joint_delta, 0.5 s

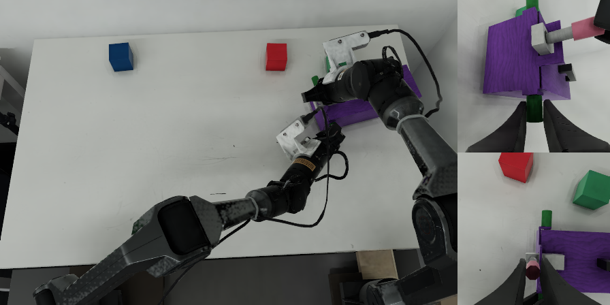R joints 9 99 -74 5 42 -10, 417 -218 138, 42 9 -90, 26 -97 2, 13. L joints -66 142 -98 -52 -33 -35, 356 -244 65, 76 -58 -29, 2 -43 90, 15. Camera 0 -1 853, 37 -1 -93, -3 -100 0

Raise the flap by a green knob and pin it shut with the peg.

R500506515503479498487 L500500500500500501485
